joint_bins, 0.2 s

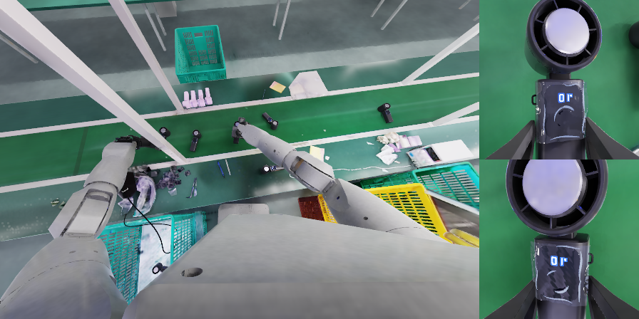R joints -38 -7 64 48 -92 -28 -34, 650 66 62, 34 22 -91, -6 -97 -25, 40. L joints 16 47 -23 -45 34 24 43, 578 585 99, 49 -34 -80, -25 -94 25, 40. Torso joints -109. Base. Camera 162 58 918, 33 -1 -94, 0 -100 1

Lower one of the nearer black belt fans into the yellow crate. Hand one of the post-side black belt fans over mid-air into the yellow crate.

130 125 127 134 128 128 124 0 121 135 133 121 132 133 125 0 128 128 128 128
